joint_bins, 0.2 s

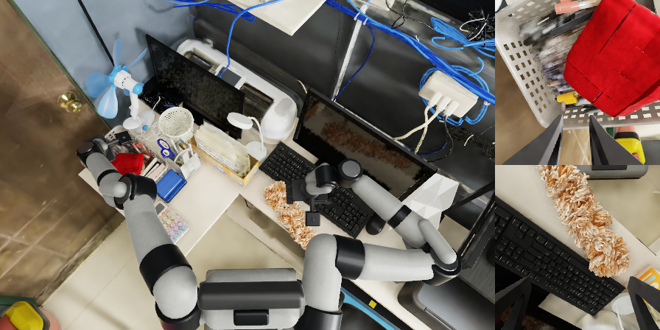R joints -17 81 -15 -142 -19 -48 -86, 307 -181 228, -1 0 -100, 1 100 0, 89. L joints -65 24 -27 4 -34 -12 -50, 511 516 166, 24 12 -96, -84 -46 -27, 24. Camera -28 -6 1270, 41 1 -91, -1 -100 -2

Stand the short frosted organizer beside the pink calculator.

128 128 128 128 128 128 128 252 129 134 129 128 129 127 127 70
